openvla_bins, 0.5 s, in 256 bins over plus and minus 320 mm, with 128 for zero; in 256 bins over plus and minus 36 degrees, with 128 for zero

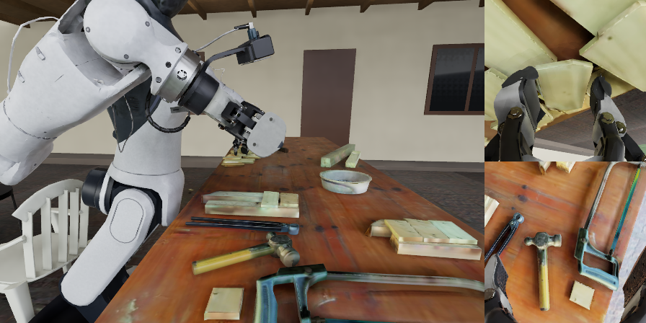R 39 -34 434, 78 50 37, 30 21 -93, 120. L -14 -48 1607, -9 94 32, -80 13 -59, 50. Camera 318, 0 -98 -21

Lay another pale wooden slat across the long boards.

128 128 128 128 128 128 255 128 128 128 128 128 129 68
